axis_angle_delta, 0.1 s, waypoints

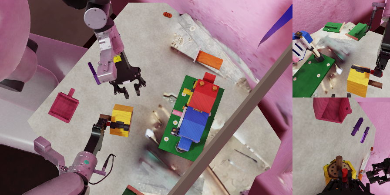R 299 -96 77, 1 77 -64, -8 64 77, 11. L 350 13 107, 50 -55 -67, -84 -49 -22, 26. Camera 459 -202 1343, -5 17 -98, 96 29 0

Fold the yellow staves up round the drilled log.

right position: 0.1 -1.2 0.0; rotation: -0.98 -0.19 0.01 7.4; gripper: 0.0
left position: -1.8 4.1 -1.8; rotation: -0.33 0.14 0.93 10.3; gripper: 2.6
